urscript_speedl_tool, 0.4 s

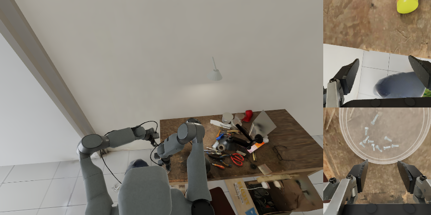R 32 1238 480, 20 98 -1, -2 1 100, 50. L -76 1121 669, 37 89 27, 25 18 -95, 78. Camera 1250, -2 72 70, 100 3 0

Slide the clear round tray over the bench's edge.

speedl(in_tool([0.002, -0.001, -0.018, 0.00, 0.00, 0.00]), a=5) # right
rq_move(128) # right
speedl(in_tool([0.069, 0.044, 0.035, 0.00, 0.00, 0.01]), a=5) # left
rq_move(57) # left
